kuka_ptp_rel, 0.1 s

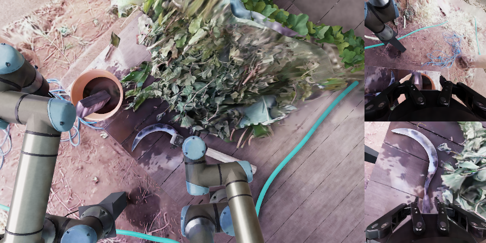R joints 88 -105 142 -127 -90 119, 302 -181 79, 0 0 -100, 86 -50 0, 49. L joints 72 -80 78 -77 -84 30, 538 299 325, -15 17 -97, 74 67 0, 75. Camera 350 -148 1195, 6 -1 -100, -13 -99 0

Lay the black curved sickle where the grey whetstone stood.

R: PTP_REL {A1 0.00, A2 -2.20, A3 -3.02, A4 5.22, A5 0.00, A6 0.01}
R: GRIP(48.3)
L: GRIP(74.8)
